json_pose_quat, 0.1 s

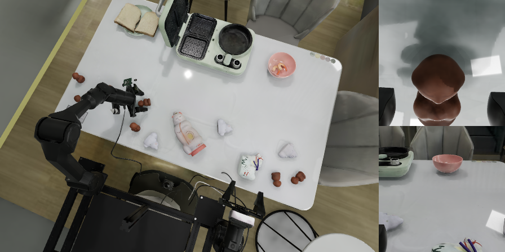R 183 -290 183, 99 -1 -11, 0 -100 4, 84. L 399 236 32, 30 -49 -82, 86 50 2, 61. Camera 177 -74 944, 20 7 -98, 34 -94 0
{"right": {"position": [0.183, -0.290, 0.183], "rotation": [0.017, 0.744, 0.014, 0.668], "gripper": 0.084}, "left": {"position": [0.399, 0.236, 0.032], "rotation": [0.265, 0.478, 0.825, -0.141], "gripper": 0.061}}

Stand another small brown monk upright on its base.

{"left": {"position": [0.397, 0.231, 0.022], "rotation": [0.260, 0.476, 0.827, -0.148], "gripper": 0.020}}
